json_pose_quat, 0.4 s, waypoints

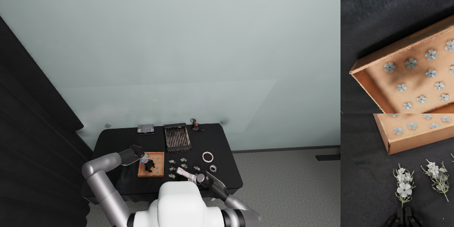R 325 -25 15, 30 68 -67, 91 -41 0, 3. L 386 171 78, -11 -23 -97, 90 -44 0, 34. Camera -63 29 1277, 65 -1 -76, -3 -100 -1
{"right": {"position": [0.325, -0.025, 0.015], "rotation": [0.222, -0.767, -0.497, -0.339], "gripper": 0.003}, "left": {"position": [0.386, 0.171, 0.078], "rotation": [0.070, 0.842, 0.523, -0.111], "gripper": 0.034}}

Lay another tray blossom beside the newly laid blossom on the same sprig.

{"right": {"gripper": 0.000}, "left": {"position": [0.394, 0.191, 0.020], "rotation": [0.070, 0.842, 0.524, -0.110], "gripper": 0.035}}
